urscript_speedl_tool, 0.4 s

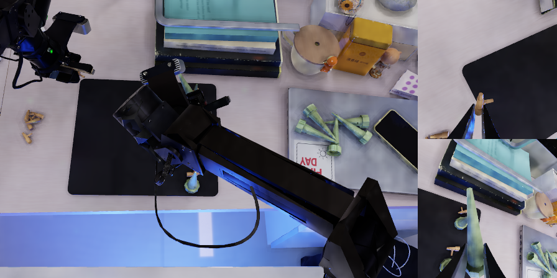R 48 700 365, 24 62 75, 85 -51 15, 17. L -189 779 443, 31 94 9, 90 -27 -34, 8. Camera 849, 10 92 38, 99 -11 0

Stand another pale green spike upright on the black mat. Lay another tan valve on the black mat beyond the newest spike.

speedl(in_tool([0.061, -0.125, -0.018, -0.18, 0.35, 0.62]), a=5) # right
rq_move(249) # right
speedl(in_tool([0.050, -0.001, 0.007, -0.19, 0.07, 0.47]), a=5) # left
rq_move(255) # left
